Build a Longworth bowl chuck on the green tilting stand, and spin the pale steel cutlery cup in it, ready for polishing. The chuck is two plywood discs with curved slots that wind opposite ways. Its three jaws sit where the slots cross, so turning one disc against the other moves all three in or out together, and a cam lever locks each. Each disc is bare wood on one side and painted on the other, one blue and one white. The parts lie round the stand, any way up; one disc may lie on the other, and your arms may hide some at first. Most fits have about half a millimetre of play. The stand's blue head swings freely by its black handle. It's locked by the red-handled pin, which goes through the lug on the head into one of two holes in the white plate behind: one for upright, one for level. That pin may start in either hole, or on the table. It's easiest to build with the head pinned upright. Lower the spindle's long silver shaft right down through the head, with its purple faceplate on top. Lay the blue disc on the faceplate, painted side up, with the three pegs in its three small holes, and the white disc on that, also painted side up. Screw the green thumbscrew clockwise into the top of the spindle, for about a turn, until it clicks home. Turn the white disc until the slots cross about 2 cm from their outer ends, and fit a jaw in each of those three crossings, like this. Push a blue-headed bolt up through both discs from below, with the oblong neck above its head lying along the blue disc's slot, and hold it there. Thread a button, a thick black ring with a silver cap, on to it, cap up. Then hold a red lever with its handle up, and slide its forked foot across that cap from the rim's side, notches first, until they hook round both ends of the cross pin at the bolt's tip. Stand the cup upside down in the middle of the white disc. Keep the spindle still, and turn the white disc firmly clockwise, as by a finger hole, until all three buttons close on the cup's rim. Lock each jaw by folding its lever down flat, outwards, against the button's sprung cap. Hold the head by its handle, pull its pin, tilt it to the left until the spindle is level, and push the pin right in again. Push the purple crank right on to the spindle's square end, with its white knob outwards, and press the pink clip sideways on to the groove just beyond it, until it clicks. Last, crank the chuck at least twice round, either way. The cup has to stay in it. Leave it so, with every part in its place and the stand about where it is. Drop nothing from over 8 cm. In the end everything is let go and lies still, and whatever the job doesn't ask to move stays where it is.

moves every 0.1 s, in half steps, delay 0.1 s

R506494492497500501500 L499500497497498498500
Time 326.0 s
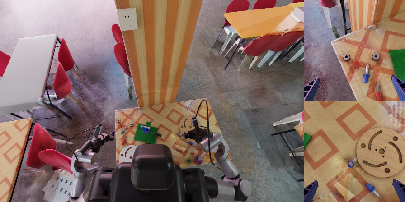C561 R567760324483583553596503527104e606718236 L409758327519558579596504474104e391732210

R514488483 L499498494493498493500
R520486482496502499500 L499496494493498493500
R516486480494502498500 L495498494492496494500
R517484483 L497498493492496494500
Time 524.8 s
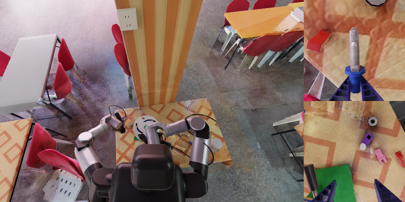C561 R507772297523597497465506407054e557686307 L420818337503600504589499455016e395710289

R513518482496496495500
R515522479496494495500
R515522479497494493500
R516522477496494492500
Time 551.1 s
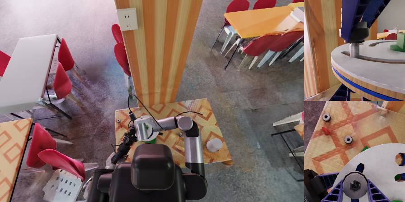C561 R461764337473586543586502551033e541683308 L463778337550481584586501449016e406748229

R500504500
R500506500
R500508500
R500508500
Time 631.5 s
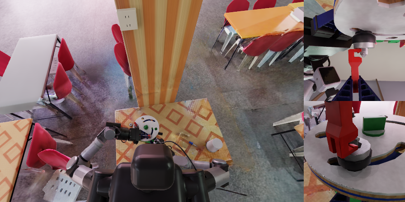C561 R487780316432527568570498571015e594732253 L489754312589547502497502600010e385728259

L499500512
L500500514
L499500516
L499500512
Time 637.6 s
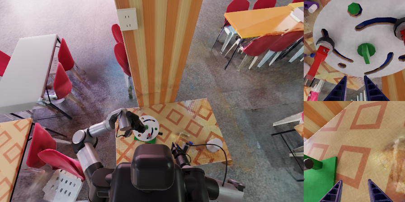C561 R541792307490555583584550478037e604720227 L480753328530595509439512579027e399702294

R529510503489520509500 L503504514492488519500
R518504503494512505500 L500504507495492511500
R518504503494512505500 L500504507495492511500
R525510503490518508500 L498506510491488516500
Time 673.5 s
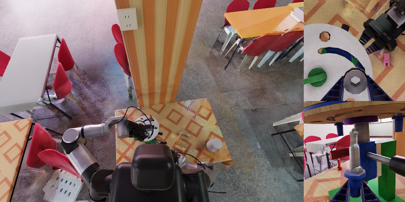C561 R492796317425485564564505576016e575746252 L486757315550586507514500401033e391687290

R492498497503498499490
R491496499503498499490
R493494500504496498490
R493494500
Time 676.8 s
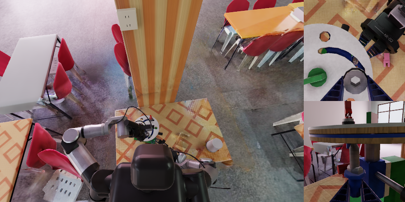C561 R489788317421483559560500580016e580743256 L486757315550586507514500401033e391687290

R501494503
R501494503
R502494501
R500494500
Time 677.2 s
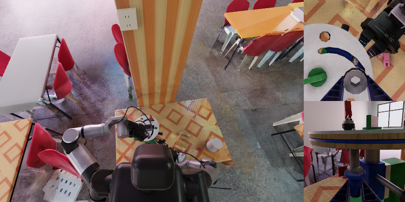C561 R489786317421482559560500580016e581742256 L486757315550586507514500401033e391687290

R500496500
R502494501
R502492501
R500492500
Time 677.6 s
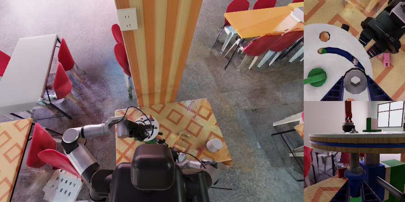C561 R489785317421483559560500580016e582741256 L486757315550586507514500401033e391687290

R500492500
R500496500
R500496500
R502494501
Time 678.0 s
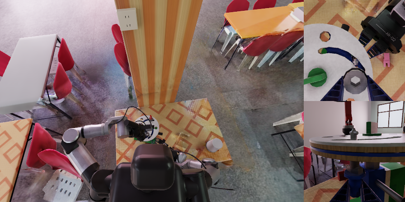C561 R489783317421483559560500580016e583741255 L486757315550586507514500401033e391687290

R502494501
R500494500
R500494500
R502494501
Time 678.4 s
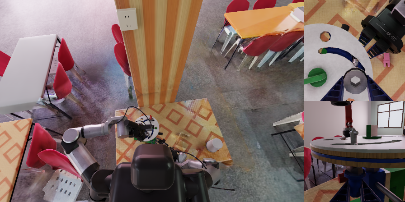C561 R489782317421483559560500580016e584740255 L486757315550586507514500401033e391687290

R502494501
R500494500
R500494500
R500494500
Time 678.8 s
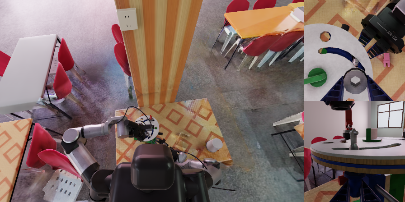C561 R489781317421483559560500580016e585740255 L486757315550586507514500401033e391687290

R502494501
R502496501
R500496500
R500494500
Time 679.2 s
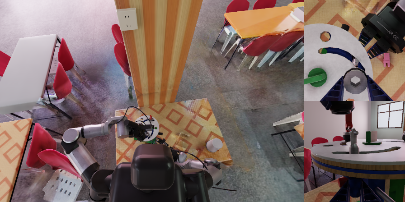C561 R489780317421483559560500580016e586739255 L486757315550586507514500401033e391687290

R502494501
R502494501
R500494500
R499494502
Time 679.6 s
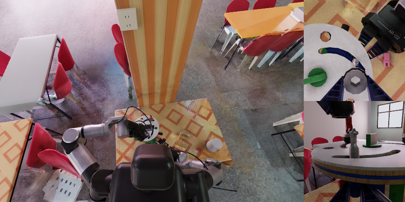C561 R489778317421483559560500580016e586739255 L486757315550586507514500401033e391687290

hold
hold
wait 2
L509502501
L515504503
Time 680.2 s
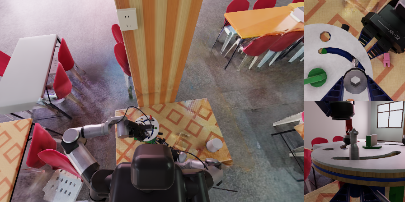C561 R488778317421483559560500580016e587738255 L486757315551586507514500401033e391687291

L513504502
L510504502
L510504502501500498490
L509504501
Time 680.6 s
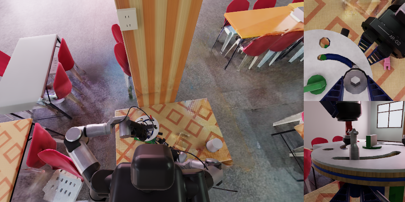C561 R488778317421483559560500580016e587738255 L489758316551586507514500401033e393688293

L508504498
L510504500
L507502500
hold
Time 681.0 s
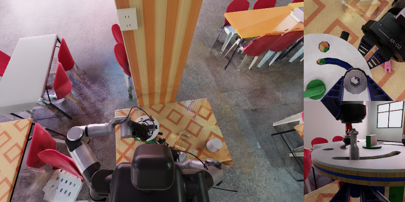C561 R488778317421483559560500580016e587738255 L491758315551585507514500401033e394689293

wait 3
L499504502498498499490
L500508500498498496490
L500510500
L499512502
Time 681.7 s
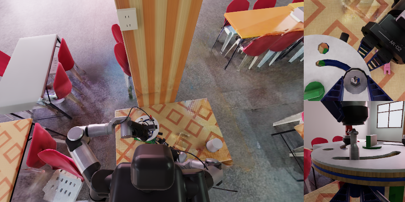C561 R488778317421483559560500580016e587738255 L491760315553585507515499401033e394690293

L499510502
L500510500
L500510500
L500510500
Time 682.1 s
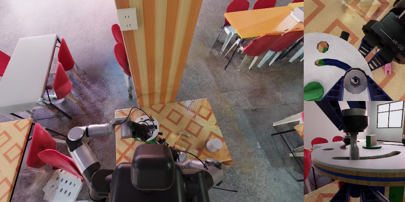C561 R488778317421483559560500580016e587738255 L491761316553585507515499401033e394691293

L500510500
L500508500
L501510498
L501512498
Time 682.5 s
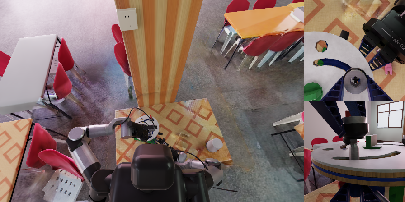C561 R488778317421483559560500580016e587738255 L491763316553585507515499401033e394692293

L500512500
L500508500
L500508500
L500510500
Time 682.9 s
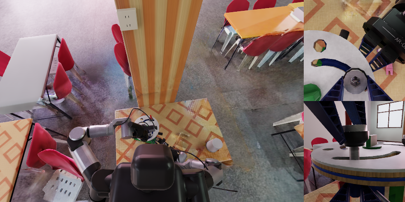C561 R488778317421483559560500580016e587738255 L491765316553585507515499401033e394693293

L500512500
L501510498
L500510500
L500510500
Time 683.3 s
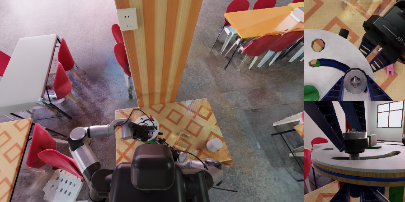C561 R488778317421483559560500580016e587738255 L491767316553585507515499401033e395694293

L500510500
L500508500
L500506500
hold
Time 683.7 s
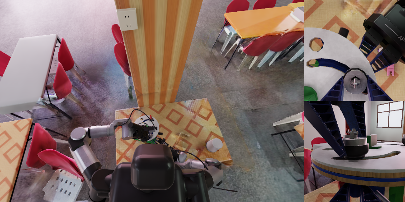C561 R488778317421483559560500580016e587738255 L491769316553585507515499401033e395695293

hold
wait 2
L500500500500500500514
L500500500500500500514
L500500500500500500511
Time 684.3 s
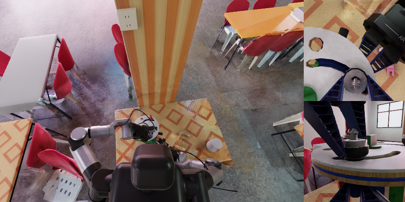C561 R488778317421483559560500580016e587738255 L491769316553585507515499401044e395695293

hold
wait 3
L500458500
L499416502
L491396516500488500500
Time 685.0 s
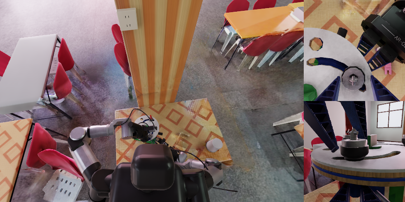C561 R489778317421483559560500580016e587738255 L491761315553585506515498401045e394691293

L481402524496478502500
L474420531493474503485
L469436537492468502485
L465454537491466503492
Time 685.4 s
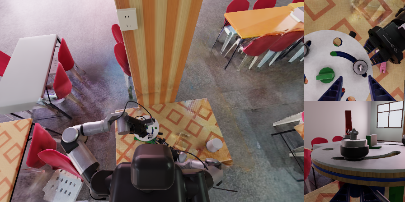C561 R489778317421483559560500580016e587738255 L486745321549586511535492406032e392681292

L466462535493466503500
L464470534492464502500
L463474533491466503500
L461482532491466503500
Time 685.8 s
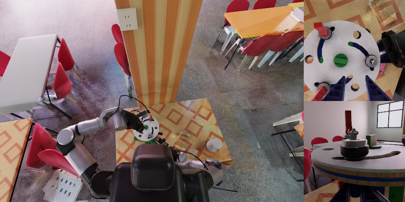C561 R489778317421483559560500580016e587738255 L478739327544588517557487419031e391677290

L461488532493466503500
L460494530493466503500
L459500528492464504500
L457506526492464504500
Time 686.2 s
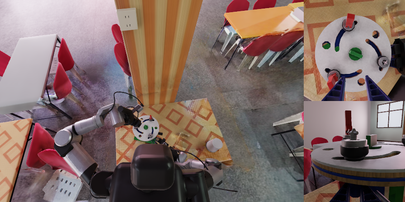C561 R489778317421483559560500580016e587738255 L469738334536591522579484440031e389675288

L457510526492466504500
L453518526492466504500
L454522524493464503500
L452530523492464504500
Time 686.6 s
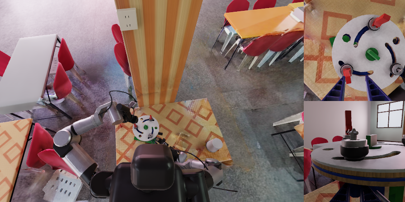C561 R489778317421483559560500580016e587738255 L462741339529592525590483461031e389675288

L452534520492466504500
L452540520492464504500
L450544519492464504500
L453550516494466505500
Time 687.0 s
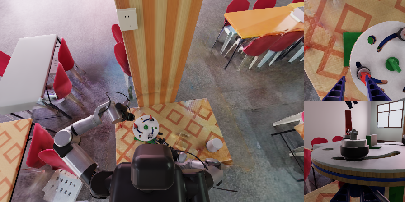C561 R489778317421483559560500580016e587738255 L451749344519595527598484487031e388677287

L455554515495466504500
L473534508496480502500
L471534507498482503500
L466548511497474505500
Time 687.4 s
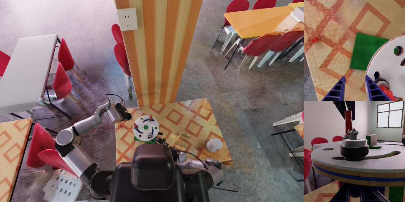C561 R489778317421483559560500580016e587738255 L444757347511595528599487506031e388680288

L469544506495478504500
L471542507496480502500
L464552509498474503500
L468552504497478505500
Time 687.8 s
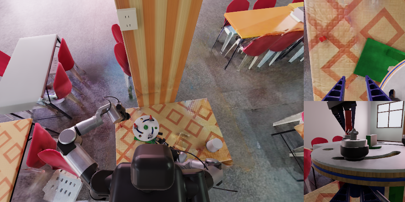C561 R489778317421483559560500580016e587738255 L437768348503596526596490524031e389683289

L471550504497480505500
L465556508498476503500
L465558505498478503500
L468558504498478503500
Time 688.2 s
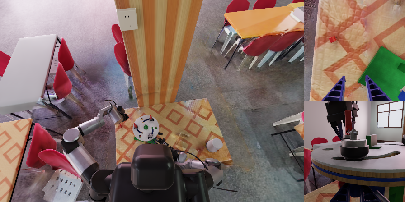C561 R489778317421483559560500580016e587738255 L429780350496597525591493541031e390689290

L469562503499478504500
L467560502498480506500
L470560501497480505500
L472560505498480503500
